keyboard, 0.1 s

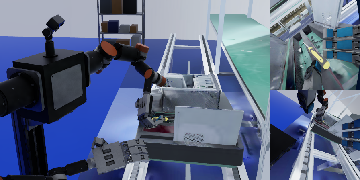R -75 712 1170, 2 62 78, -96 -20 19, 123, tips -101 -39 148, -152 -185 136, -124 -203 134, -94 -219 132. L 132 803 1660, 85 50 20, 6 29 -96, 14, tips -100 70 133, -89 99 125, -60 108 117, -32 119 107. Base. Head 26 43. Camera 935, 0 34 94, 100 0 0

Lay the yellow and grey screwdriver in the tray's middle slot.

R> z2 L> a5 x1 B 5 2 0.0
